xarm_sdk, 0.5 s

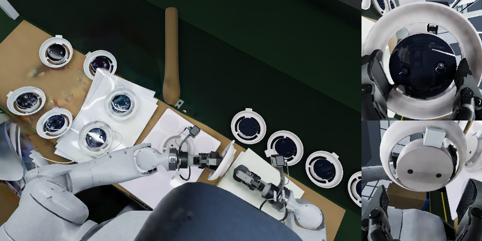R 347 -52 194, 1 100 0, 26 0 -97, 97. L 349 7 194, 50 -87 4, -17 -6 98, 87. Camera 163 51 1064, 26 16 -95, 53 -85 0
right.set_servo_cartesian([347.1, -51.8, 193.5, -89.8, -14.9, -0.5])
right.set_gripper_position(681)
left.set_servo_cartesian([348.6, 6.7, 193.9, 87.7, -10.2, 30.2])
left.set_gripper_position(614)

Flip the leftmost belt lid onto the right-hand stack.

right.set_servo_cartesian([347.3, -50.8, 194.7, -90.0, -14.8, -0.1])
right.set_gripper_position(682)
left.set_servo_cartesian([349.7, 0.6, 194.3, 85.0, -8.6, 30.7])
left.set_gripper_position(354)
